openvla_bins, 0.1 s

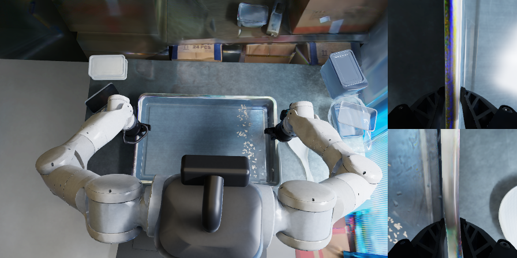R 332 49 1385, -19 33 93, 98 9 17, 16. L -231 30 1382, 16 35 93, 99 -2 -16, 17. Camera 1361, 1 -30 -96

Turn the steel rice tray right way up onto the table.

128 128 129 128 128 128 0 128 128 128 128 128 128 0
